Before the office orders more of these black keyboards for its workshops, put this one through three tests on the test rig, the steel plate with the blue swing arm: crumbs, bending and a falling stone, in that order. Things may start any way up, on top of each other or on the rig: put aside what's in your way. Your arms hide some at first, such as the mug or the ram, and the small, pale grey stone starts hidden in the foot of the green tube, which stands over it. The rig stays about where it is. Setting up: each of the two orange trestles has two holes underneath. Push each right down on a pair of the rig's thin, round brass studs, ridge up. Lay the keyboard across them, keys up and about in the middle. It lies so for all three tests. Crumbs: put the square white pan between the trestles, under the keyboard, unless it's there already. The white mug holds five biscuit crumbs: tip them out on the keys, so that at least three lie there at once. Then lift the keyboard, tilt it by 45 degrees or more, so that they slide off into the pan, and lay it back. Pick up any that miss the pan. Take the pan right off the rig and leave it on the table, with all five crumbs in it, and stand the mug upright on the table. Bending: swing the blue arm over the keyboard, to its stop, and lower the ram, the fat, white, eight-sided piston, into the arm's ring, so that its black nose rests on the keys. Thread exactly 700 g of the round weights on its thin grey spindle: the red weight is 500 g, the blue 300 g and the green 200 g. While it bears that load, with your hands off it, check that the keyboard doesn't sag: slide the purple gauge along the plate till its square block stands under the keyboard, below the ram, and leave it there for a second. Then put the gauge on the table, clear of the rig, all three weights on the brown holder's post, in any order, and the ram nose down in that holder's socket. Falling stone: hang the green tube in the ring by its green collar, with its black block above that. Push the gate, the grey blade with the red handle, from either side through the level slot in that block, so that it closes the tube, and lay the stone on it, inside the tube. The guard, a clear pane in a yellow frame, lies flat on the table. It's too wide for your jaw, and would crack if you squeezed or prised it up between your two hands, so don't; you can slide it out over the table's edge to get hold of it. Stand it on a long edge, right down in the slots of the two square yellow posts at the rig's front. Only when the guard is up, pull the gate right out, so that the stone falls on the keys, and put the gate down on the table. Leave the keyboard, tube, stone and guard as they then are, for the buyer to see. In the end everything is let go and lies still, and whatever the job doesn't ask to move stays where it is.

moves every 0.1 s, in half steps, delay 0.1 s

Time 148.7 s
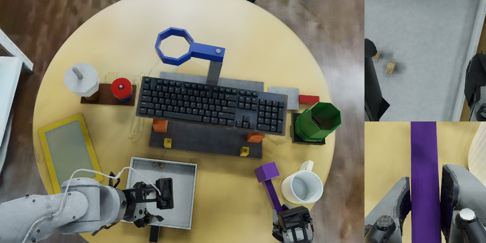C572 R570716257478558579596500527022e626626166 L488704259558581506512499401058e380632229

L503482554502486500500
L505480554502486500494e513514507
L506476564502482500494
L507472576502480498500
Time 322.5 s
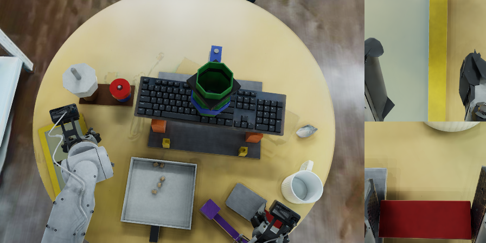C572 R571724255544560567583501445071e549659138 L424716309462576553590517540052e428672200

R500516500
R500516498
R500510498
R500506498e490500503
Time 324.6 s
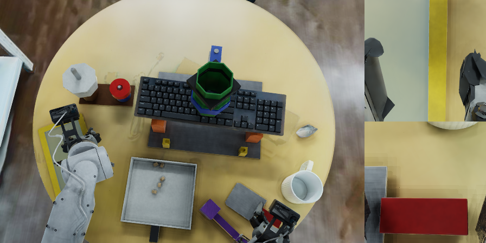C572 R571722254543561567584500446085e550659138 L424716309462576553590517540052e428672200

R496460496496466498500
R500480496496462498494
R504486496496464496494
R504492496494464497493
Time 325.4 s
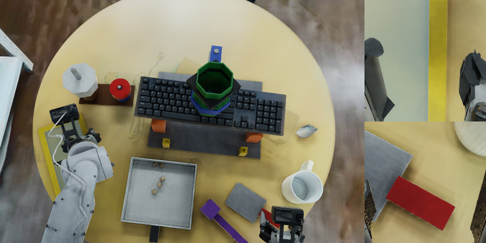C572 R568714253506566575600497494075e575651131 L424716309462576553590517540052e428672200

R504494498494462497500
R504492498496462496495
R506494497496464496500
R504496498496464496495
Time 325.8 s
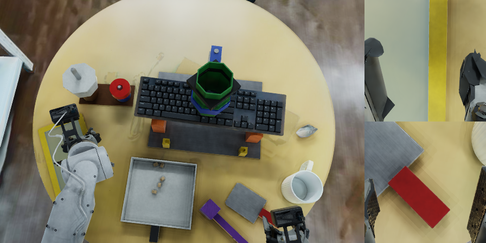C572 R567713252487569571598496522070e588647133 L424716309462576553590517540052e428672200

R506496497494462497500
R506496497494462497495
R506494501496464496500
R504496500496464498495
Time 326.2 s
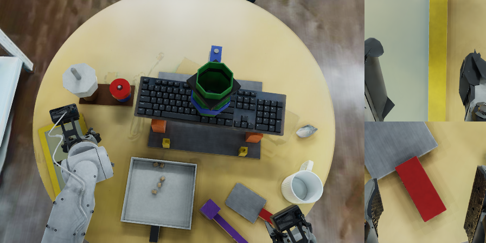C572 R567713251469572561588497548065e600643138 L424716309462576553590517540052e428672200

R506494501496464498500
R506494501496462496495
R504494502496462496500
R504494502496464496495
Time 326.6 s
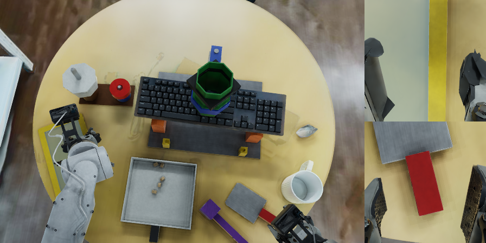C572 R566712250453575546569499572058e611639147 L424716309462576553590517540052e428672200

R504496502496464498500
R502498502498478498500
R505498506500494498500e516490517
Re507494505
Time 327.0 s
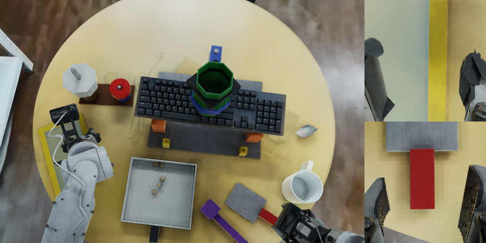C572 R567711250447577536557500582055e617637154 L424716309462576553590517540052e428672200

hold
hold
hold
R490526503
R486546505
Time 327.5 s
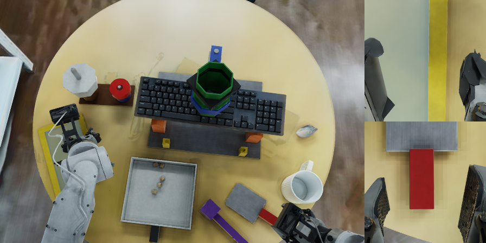C572 R567712250447577536556500583055e617637155 L424716309462576553590517540052e428672200

R488542505
R491532507
R493530507
R495528507e499512512
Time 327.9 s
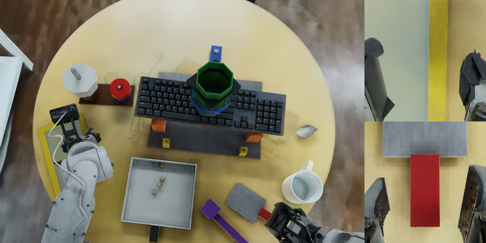C572 R564721251447577536556500583055e615642157 L424716309462576553590517540052e428672200

R497520506e501506512
R500516504
R500514502
R498514502
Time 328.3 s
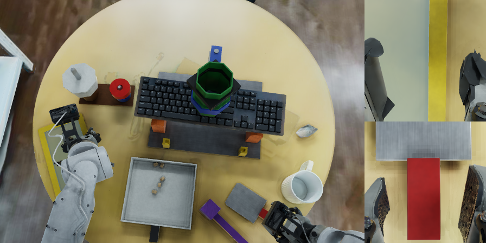C572 R564724251447577536557500582055e615644159 L424716309462576553590517540052e428672200

R498514502
R498514502
R498512502
R498506502500500502460
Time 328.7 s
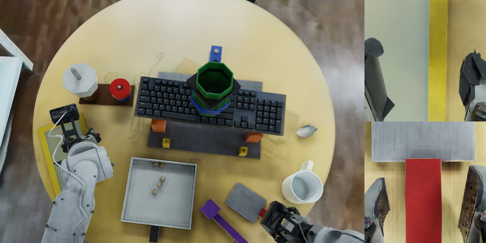C572 R563727252447577536557500582055e614645159 L424716309462576553590517540052e428672200

R500502502500500502460
R500500502500500500460
R500500500500500500472
R500500500500500500472
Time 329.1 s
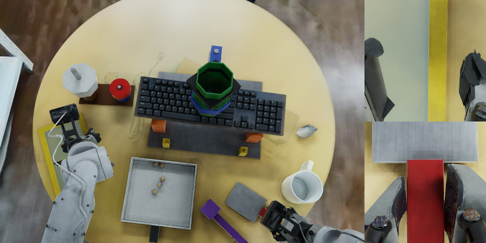C572 R563727252447576536556501583028e614645159 L424716309462576553590517540052e428672200

R500500500500500500472
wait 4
R500468502
R500436502
R493412527504504500490
R484410546504508500490
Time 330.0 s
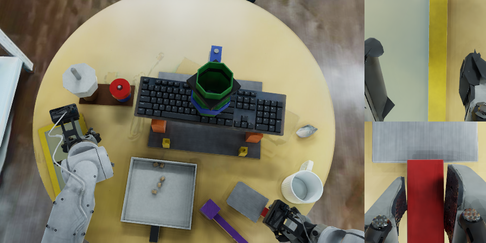C572 R563720253447577536558501582028e616643159 L424716309462576553590517540052e428672200

R476406565504510504490
R477404577506512503490
R476404581506514501490
R471404577506512503490
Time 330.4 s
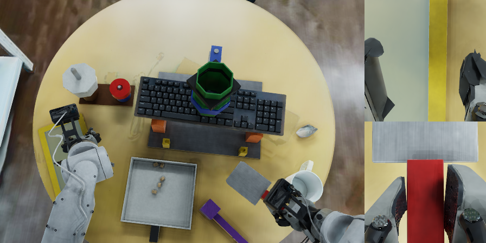C572 R560702264450576542565501576028e617644165 L424716309462576553590517540052e428672200

R469402577508512503490
R471404579508514503490
R469402579507512505490
R469402579506512503490
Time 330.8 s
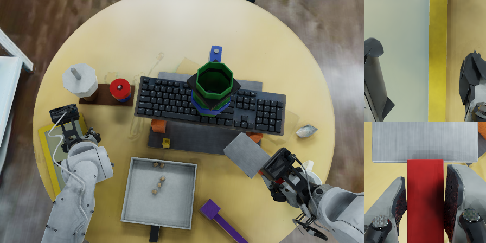C572 R554683281453574549573501568028e615651180 L424716309462576553590517540052e428672200

R472400581508514503490
R471402579508512503490
R482438548506506503490e496492565
R492472519e508486523
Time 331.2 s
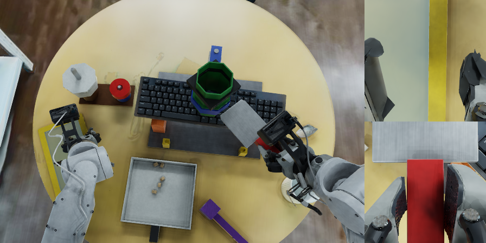C572 R549668293456571555578501562028e611654195 L424716309462576553590517540052e428672200

hold
hold
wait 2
R496500502
R492500505
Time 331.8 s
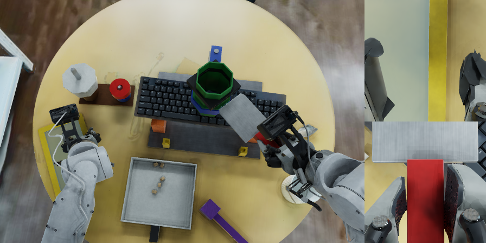C572 R549666294456570556578500562028e612653197 L424716309462576553590517540052e428672200

R491500509
R491498511e512482517
R493498511e516476517
R495500511
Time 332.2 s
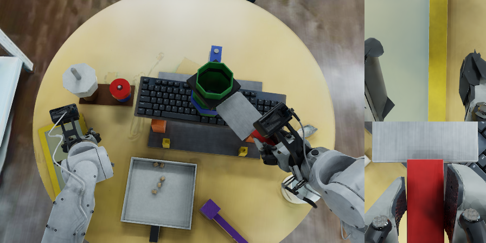C572 R547666296456570556579500562028e612652200 L424716309462576553590517540052e428672200

R491500513
R491498513
R491498513e504488518
R491498513e508484517
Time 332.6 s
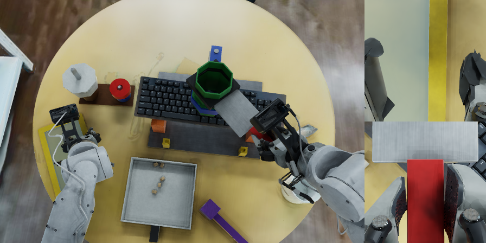C572 R545666298456571555579501562028e613651202 L424716309462576553590517540052e428672200

R493498511
R497498506
R498498504
hold
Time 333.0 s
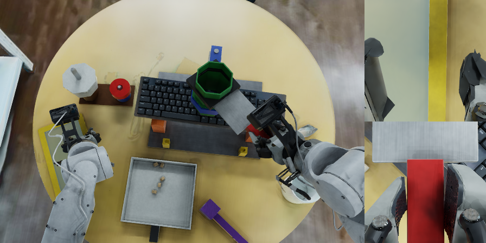C572 R544666299456571555578500562028e613649204 L424716309462576553590517540052e428672200

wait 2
R497498506
R493498511
R491498509
R491498509
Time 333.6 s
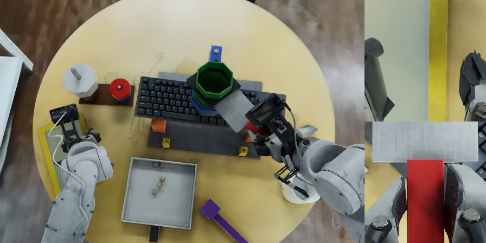C572 R544666300456571555578500562028e613649205 L424716309462576553590517540052e428672200

R491498511e504488518
R493498511e506484516
R495498511
R493498511
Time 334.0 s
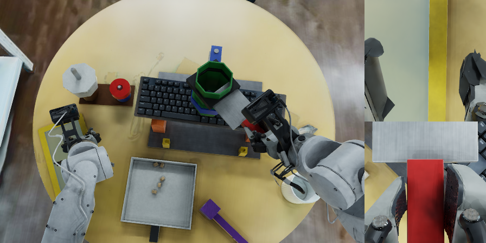C572 R542666303456571555578500562028e612648208 L424716309462576553590517540052e428672200

R491498511
R491498511
R491498511
R493498511e502488516
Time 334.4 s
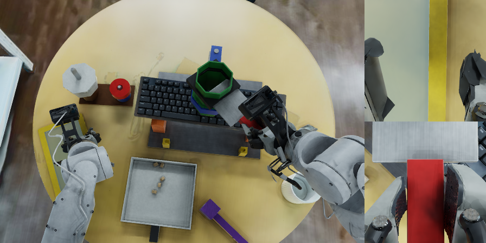C572 R540666304456571555578500562028e611648210 L424716309462576553590517540052e428672200

R493498511e504486516
R493498511
R493498511
R491498511
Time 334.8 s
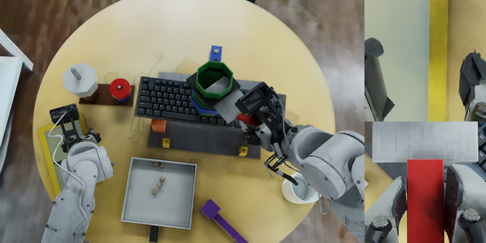C572 R539666306456571555578500562028e611647213 L424716309462576553590517540052e428672200

R491498511
R493498511
R493498511
R491500511e500490516
